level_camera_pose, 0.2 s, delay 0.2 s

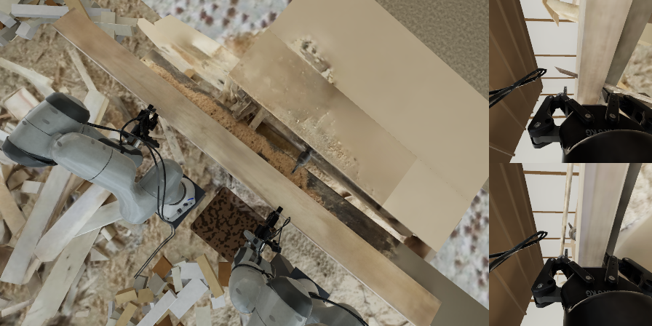R 165 1046 -68, 58 3 82, -2 100 -3, 76. L -461 1045 427, 46 4 89, -1 100 -3, 76. Camera 1094, 0 99 14, 100 0 0
R541761233558503582498600497076 L385761357546504589499600497076

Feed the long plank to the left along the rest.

R539758236557501582500600500075 L382758359543500590500600499075
